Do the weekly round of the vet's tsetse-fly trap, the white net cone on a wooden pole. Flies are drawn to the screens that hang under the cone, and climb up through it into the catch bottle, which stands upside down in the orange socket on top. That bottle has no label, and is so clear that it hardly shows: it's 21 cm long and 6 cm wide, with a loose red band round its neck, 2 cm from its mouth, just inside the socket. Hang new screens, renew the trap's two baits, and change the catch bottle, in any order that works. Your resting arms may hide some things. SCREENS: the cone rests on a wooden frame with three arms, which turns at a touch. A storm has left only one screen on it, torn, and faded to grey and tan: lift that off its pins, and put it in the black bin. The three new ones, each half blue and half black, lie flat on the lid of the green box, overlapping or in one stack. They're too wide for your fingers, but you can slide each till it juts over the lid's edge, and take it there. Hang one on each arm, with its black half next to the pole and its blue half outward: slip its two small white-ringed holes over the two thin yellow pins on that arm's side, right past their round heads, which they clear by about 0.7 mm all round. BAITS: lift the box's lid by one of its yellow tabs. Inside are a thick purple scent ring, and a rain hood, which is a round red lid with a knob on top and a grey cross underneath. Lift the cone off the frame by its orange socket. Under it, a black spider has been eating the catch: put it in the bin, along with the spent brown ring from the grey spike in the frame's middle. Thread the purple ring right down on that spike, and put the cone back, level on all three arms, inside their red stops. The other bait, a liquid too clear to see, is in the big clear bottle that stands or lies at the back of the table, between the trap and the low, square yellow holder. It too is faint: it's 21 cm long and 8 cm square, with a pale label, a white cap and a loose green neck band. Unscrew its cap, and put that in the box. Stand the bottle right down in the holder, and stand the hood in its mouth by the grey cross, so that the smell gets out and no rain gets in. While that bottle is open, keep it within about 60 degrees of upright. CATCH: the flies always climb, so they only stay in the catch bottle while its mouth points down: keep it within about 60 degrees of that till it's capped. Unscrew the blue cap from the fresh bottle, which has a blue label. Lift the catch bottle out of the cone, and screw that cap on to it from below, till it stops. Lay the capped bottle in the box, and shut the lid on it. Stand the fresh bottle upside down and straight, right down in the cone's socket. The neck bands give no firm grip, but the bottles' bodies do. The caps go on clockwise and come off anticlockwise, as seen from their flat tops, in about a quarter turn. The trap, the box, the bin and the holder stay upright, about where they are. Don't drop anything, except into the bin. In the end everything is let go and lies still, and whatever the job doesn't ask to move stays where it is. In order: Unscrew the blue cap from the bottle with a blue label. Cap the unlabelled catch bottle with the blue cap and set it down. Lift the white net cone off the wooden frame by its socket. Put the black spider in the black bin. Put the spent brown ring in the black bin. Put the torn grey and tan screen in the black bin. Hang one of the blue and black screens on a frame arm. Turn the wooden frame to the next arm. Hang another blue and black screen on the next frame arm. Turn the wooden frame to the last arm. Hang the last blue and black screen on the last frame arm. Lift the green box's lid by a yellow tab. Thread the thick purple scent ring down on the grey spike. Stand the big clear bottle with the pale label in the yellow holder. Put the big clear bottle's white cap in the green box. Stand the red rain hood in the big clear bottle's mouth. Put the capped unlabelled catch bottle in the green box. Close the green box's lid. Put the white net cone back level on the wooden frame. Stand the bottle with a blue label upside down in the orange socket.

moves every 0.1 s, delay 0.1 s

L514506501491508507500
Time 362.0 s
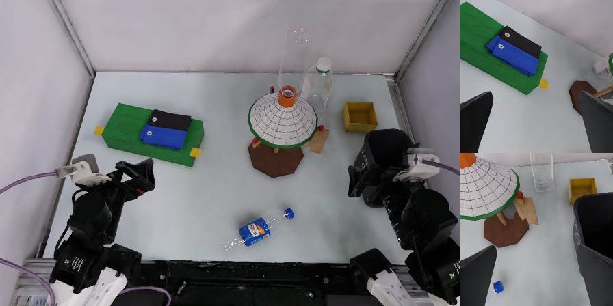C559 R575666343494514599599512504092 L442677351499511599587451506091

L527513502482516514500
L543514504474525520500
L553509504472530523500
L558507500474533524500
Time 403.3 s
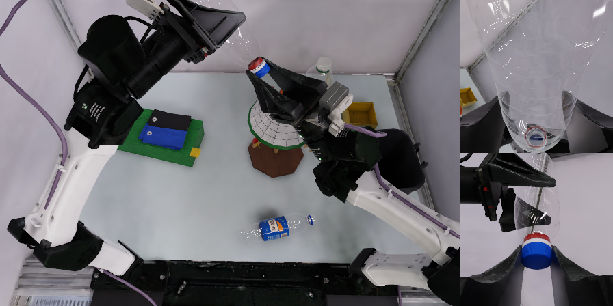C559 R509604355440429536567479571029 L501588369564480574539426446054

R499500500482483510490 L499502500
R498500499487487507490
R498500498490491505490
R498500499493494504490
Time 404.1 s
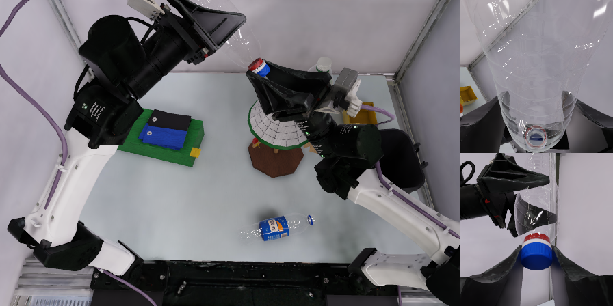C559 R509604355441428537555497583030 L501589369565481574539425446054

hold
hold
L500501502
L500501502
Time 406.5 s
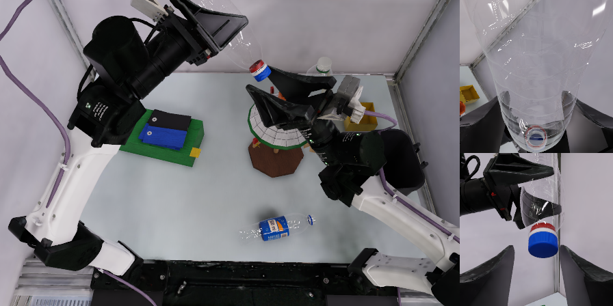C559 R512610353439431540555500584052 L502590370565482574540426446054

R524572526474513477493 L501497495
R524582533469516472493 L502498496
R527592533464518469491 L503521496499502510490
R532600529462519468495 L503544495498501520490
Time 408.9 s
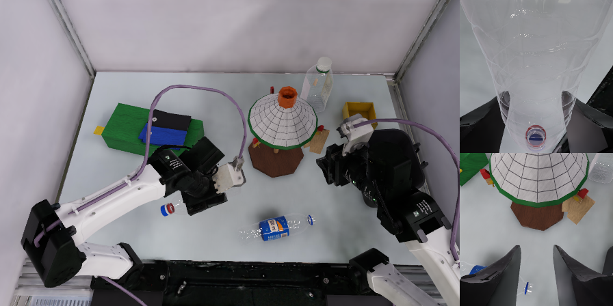C559 R552674354459536584590500544037 L479715338527594520525514404053

L470570475489523524490
L475560481491516518490
L480543487494509512490
L483532489495506509490
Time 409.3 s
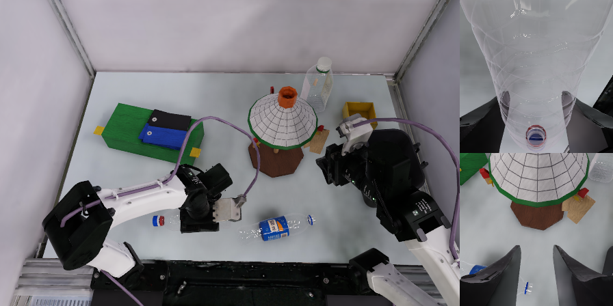C559 R552675354459537584590500544037 L471736331508599507502507400053

L486520490496505507490
L486513489496504507490
L485510489495503508490
L483509487495503508490
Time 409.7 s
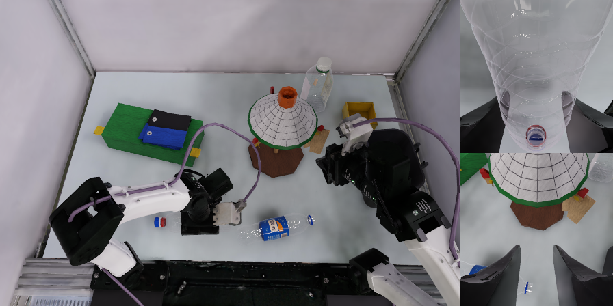C559 R552675354459537584590500544037 L471740332509599508500508400053

L482509487494503509490
L482508486494503509490
L483507487494502508490
L486505489495501506490
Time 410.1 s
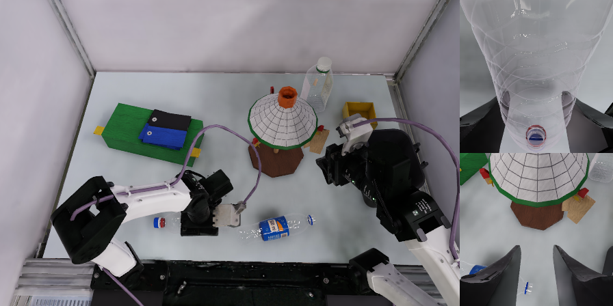C559 R552675354459537584590500544037 L470741331506600506498506400053

L490502493497501504490
L495500496
L497500498
hold
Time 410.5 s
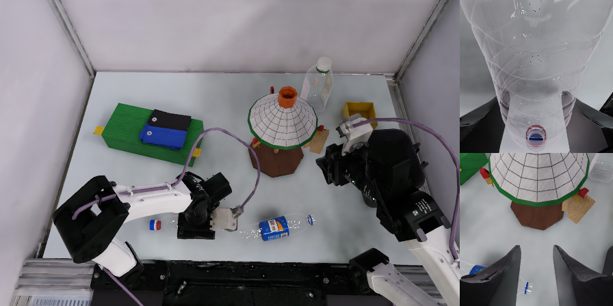C559 R552675354459537584590500544037 L467742329502600503497503400053

hold
hold
L500500500500500500523
L500500500500499500523
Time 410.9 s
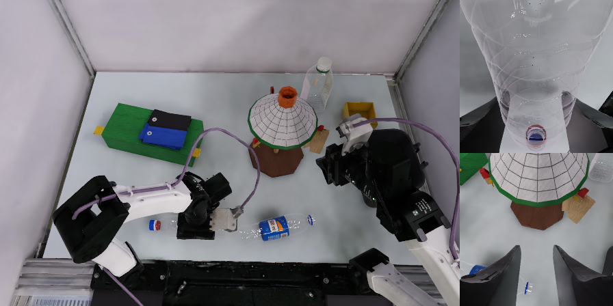C559 R552675354459537584590500544037 L467742328502600503497503400054

L500500500500499500521
hold
L502500501
L502500501
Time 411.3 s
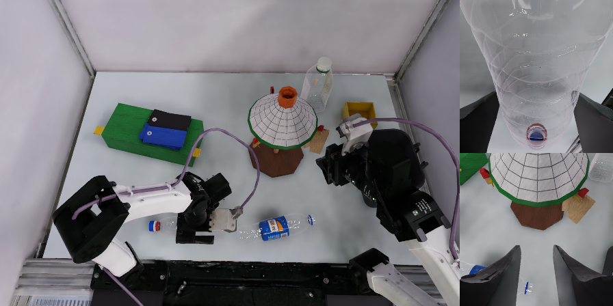C559 R552675354459537584590500544037 L467742328501600502497503400075

L502500501
L497483497499499501500
L492467493497499504500
L504451501500497498500
L521440514505495490500
L536445524509491483500
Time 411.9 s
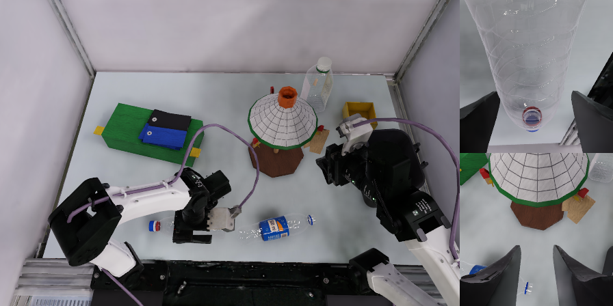C559 R552675354459537584590500544037 L466735327499600501497501400075

L542453529509488480500
L549457534509486476500
L556454541509484471500
L566446550512484464500
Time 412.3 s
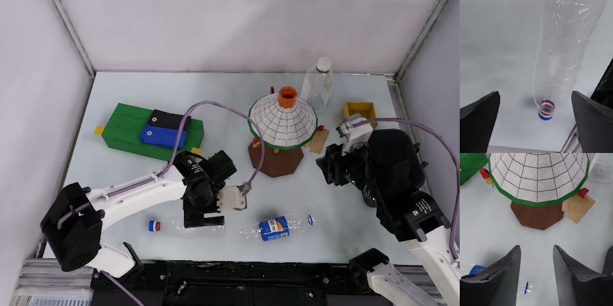C559 R552675354459537584590500544037 L477722336514598511507510401075

L572440556513484460500
L572434559514485458500
L571429561515486456500
L568424562515487456500
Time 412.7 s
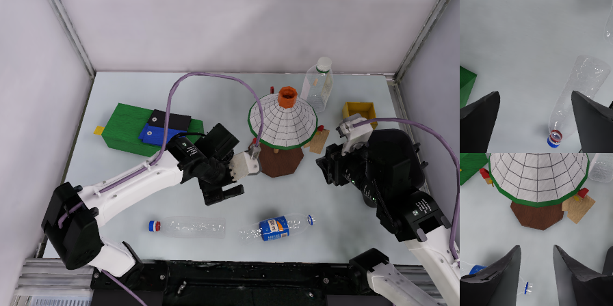C559 R552675354459537584590500544037 L494708350540588526527516405075

L565419562516488455500
L562413563516489455500
L559408562516489454500
L555408559515490456496
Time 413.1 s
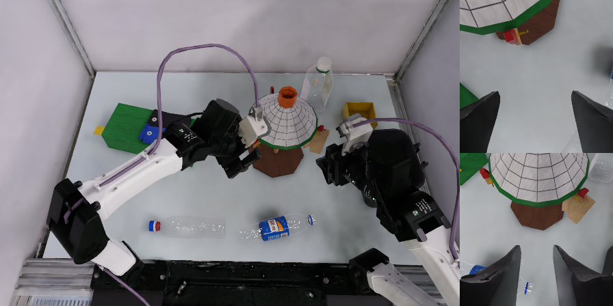C559 R552675354459537584590500544037 L509693366561567542545514412075

L551408557514491458500
L542419547512494464500
L534429538511496470500
L522444524509498478500
